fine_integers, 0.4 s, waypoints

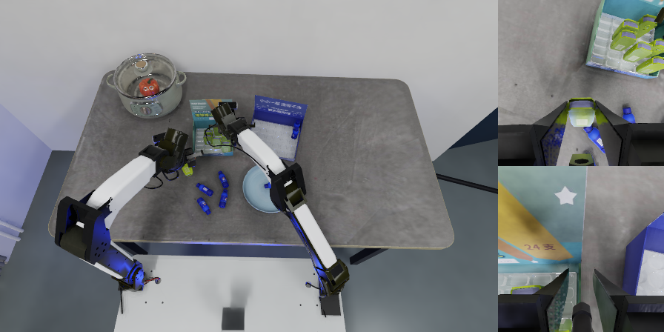R 568 22 59, 68 1 -74, 3 -100 1, 27. L 369 178 110, 45 -3 -89, 25 -95 16, 31. Camera -106 -33 981, 47 -1 -88, 2 -100 2
56820,2185,5923,-29256,-459,-11403,2659,36856,17821,11042,29264,4335,6930,3127

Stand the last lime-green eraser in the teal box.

56820,2185,5523,-29281,-574,-11231,485,39372,16859,12042,28647,2324,11300,1838
